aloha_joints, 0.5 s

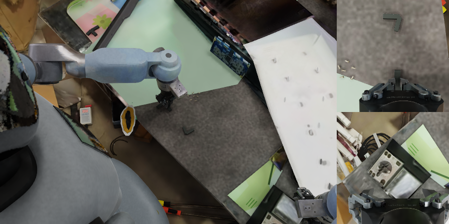R joints -2 29 -49 77 -26 32 -63, 459 -420 141, 0 0 -100, 62 78 0, 103. L joints 30 -63 19 -76 45 26 77, 441 171 20, 0 -1 -100, -99 12 0, 12. Camera 105 -222 1100, 27 31 -91, 76 -65 0
[0.531, -1.099, 0.333, -1.321, 0.787, 0.461, 1.345, 0.12, -0.039, 0.501, -0.847, 1.347, -0.450, 0.563, -1.107, 0.99]

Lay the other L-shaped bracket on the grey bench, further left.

[0.518, -1.094, 0.361, -1.300, 0.770, 0.457, 1.321, 0.25, -0.039, 0.501, -0.847, 1.347, -0.450, 0.563, -1.107, 1.00]
